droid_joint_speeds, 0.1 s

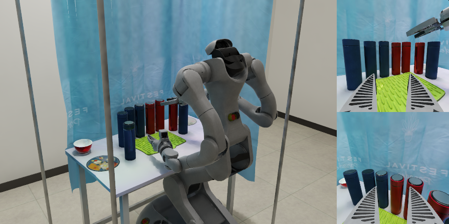R joints -97 -20 -2 -151 18 -48 3, 507 -95 248, 88 37 -30, 40 -92 1, 80. L joints 117 -4 0 -105 4 -30 -26, 390 76 107, 91 -42 -4, -42 -91 0, 86. Camera -1006 1162 897, 72 -61 -34, -65 -76 0

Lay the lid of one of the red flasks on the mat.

[0.02, 0.12, 0.27, 0.04, 0.09, -0.06, -0.01, 0.32, -0.14, 0.06, 0.22, 0.02, 0.10, 0.13, 0.24, 0.28]
